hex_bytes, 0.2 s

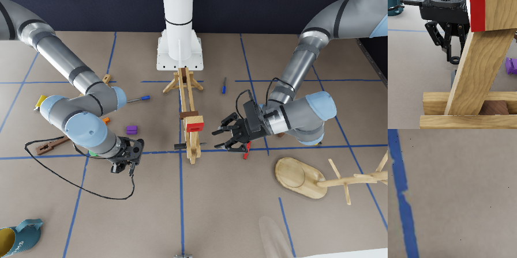R -239 668 161, 0 100 0, -12 0 -99, 29. L 104 524 200, -79 60 -10, -12 0 99, 46. Camera 703, 4 91 41, 100 -5 0

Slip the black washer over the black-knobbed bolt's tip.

8008007E5800800800FFD80080080080080080078F
